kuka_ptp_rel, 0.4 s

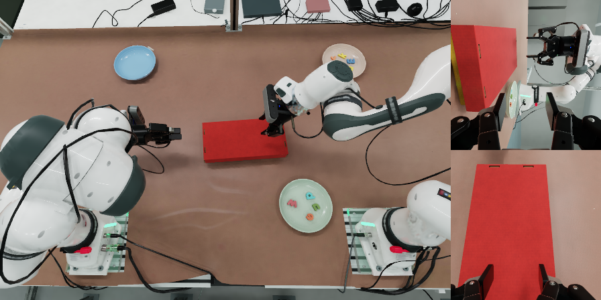R joints 142 -47 -106 -137 -59 155 -15, 366 -102 124, -2 46 -89, 100 4 0, 60. L joints 94 -46 -112 -160 -125 61 67, 325 213 152, 7 -99 -12, 1 -12 99, 49. Camera -12 26 938, 33 2 -94, -1 -100 -2

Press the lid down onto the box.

R: PTP_REL {A1 -12.21, A2 -1.89, A3 6.89, A4 -4.76, A5 1.61, A6 -3.50, A7 -5.14}
R: GRIP(60.4)
L: GRIP(49.6)
